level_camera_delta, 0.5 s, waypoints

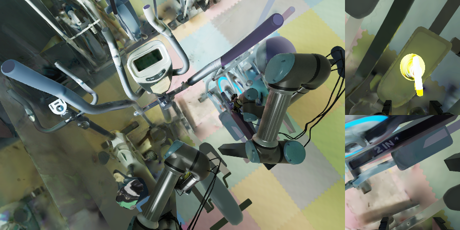R 457 1290 313, -4 100 0, 11 0 -99, 56. L 7 1501 -110, 0 100 0, -34 0 -94, 49. Camera 2074, 0 98 19, 100 0 0

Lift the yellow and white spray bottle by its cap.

R502562491500484499499 L521582464500488500501
